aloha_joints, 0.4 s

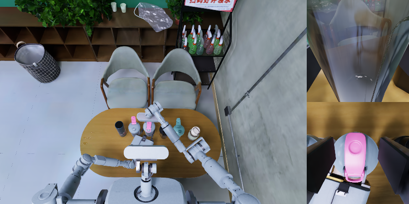R joints -2 107 57 -63 4 97 40, 560 8 261, 22 -1 -98, -4 -100 0, 53. L joints 1 86 37 -57 49 68 -141, 535 14 126, 92 -36 -15, -37 -93 0, 81. Camera 65 -22 1526, 46 0 -89, 1 -100 0
[0.020, 1.509, 0.645, -1.000, 0.856, 1.189, -2.460, 0.92, -0.028, 1.861, 0.988, -1.105, 0.063, 1.700, 0.691, 0.60]

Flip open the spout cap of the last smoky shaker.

[0.020, 1.509, 0.645, -1.000, 0.856, 1.189, -2.460, 0.46, -0.007, 1.848, 0.939, -1.024, 0.116, 1.631, 0.736, 0.55]
